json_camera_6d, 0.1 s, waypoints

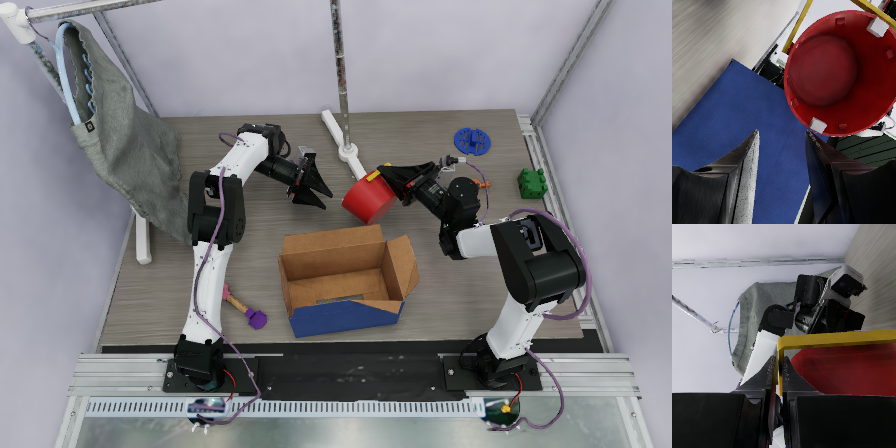R 111 -121 938, -65 -68 34, -8 50 86, 4. L -26 -63 1002, 90 39 17, 41 -72 -56, 35. Camera 950, -2 -51 -86
{"right": {"position": [0.111, -0.121, 0.938], "rotation": [0.753, -0.536, 0.381, -0.078, 0.503, 0.861], "gripper": 0.004}, "left": {"position": [-0.026, -0.063, 1.002], "rotation": [0.098, -0.577, 0.811, 0.414, -0.717, -0.561], "gripper": 0.035}}

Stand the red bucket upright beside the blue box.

{"right": {"position": [0.105, -0.118, 0.929], "rotation": [0.745, -0.551, 0.376, -0.124, 0.440, 0.890], "gripper": 0.000}, "left": {"position": [-0.017, -0.057, 1.001], "rotation": [0.109, -0.561, 0.820, 0.414, -0.725, -0.551], "gripper": 0.035}}
